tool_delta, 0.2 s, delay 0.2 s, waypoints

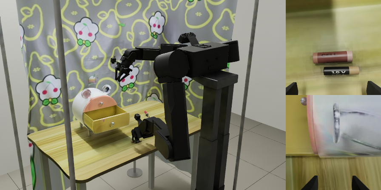R -150 566 1832, -45 85 -28, -53 -1 85, 34. L -23 837 1582, -36 79 50, 83 2 56, 69. Camera 878, 0 34 94, 100 0 0

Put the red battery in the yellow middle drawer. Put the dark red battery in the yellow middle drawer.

R500501500500501501499 L502505502498502499502
